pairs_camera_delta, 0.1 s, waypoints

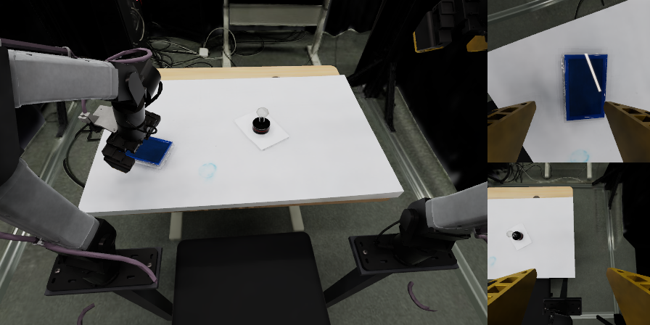R 373 -215 481, -6 11 99, 100 -4 7, 94. L -269 -38 652, -29 40 87, 30 -82 48, 94. Camera 579, 3 -59 -80

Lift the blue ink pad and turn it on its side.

R: position x=+0 y=+0 z=+0 | L: position x=+15 y=-13 z=+7 rotation rx=+1.1 ry=+0.3 rz=-1.5
